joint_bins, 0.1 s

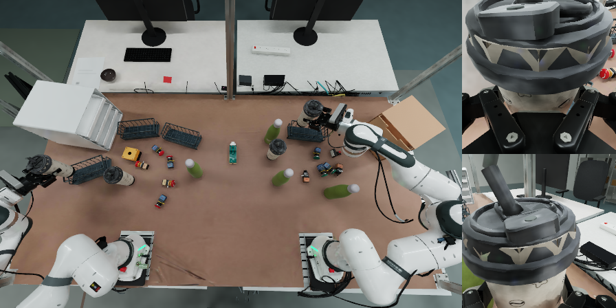R joints 107 -69 -102 -120 7 170 -89, 713 -442 239, 55 75 -37, 81 -59 1, 78. L joints -39 -74 101 -128 6 138 94, 417 901 219, 80 -47 -37, -51 -86 1, 78. Camera 181 -8 1168, 30 -1 -95, 0 -100 1

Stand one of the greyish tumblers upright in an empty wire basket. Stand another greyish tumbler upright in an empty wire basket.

130 124 125 129 128 129 124 108 125 126 134 130 129 130 132 112
